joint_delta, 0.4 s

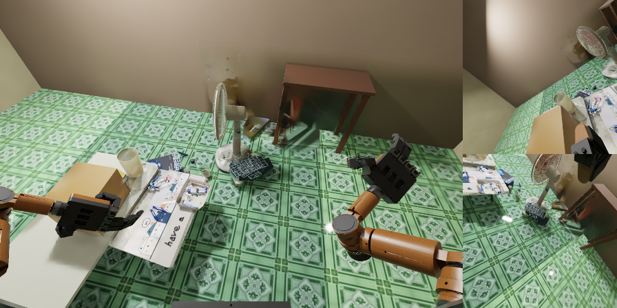R joints 114 -94 57 34 -82 -106 -27, 664 -518 697, 72 15 -68, -16 99 5, 150, tips -94 -46 167, -184 -207 115, -161 -231 111, -37 -90 43, -19 -109 35. L joints -74 -80 -147 82 -71 -107 9, 560 506 563, 86 30 -42, 30 -95 -8, 151, tips -94 46 167, -183 208 115, -160 232 111, -37 91 42, -18 109 35. Torso joints 625. Base. Camera 97 -1 1333, 69 0 -73, 0 -100 0

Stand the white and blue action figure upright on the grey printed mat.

Rm500500500 Lm500500500 B518492488
